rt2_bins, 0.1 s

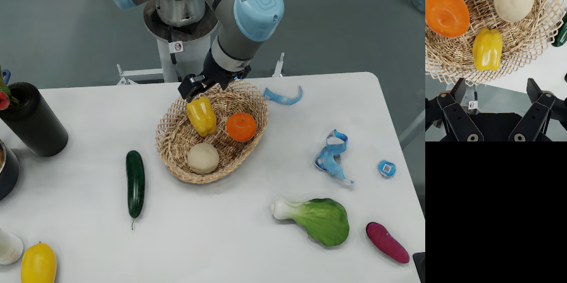R 353 249 165, -2 -32 -95, 81 -55 18, 87. Camera 793 462 858, -43 -19 -88, -41 91 1

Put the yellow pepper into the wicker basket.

0 128 128 128 128 128 128 0
